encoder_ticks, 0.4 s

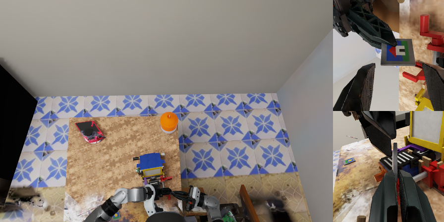R joints -2 -21 15 23 28 -24 70, 190 -40 74, 29 96 1, 94 -28 -21, 3. L joints -30 45 -35 -22 47 -39 -52, 195 -2 98, 13 -67 -73, 5 74 -67, 45. Camera 73 13 1146, 44 -3 -90, -3 -100 2
2025,1814,2215,2308,2372,1777,2844,3,1708,2555,1652,1800,2580,1599,1452,45

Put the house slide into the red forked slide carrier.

2032,1810,2214,2292,2376,1787,2834,0,1944,2726,1884,1806,2523,1610,1640,42
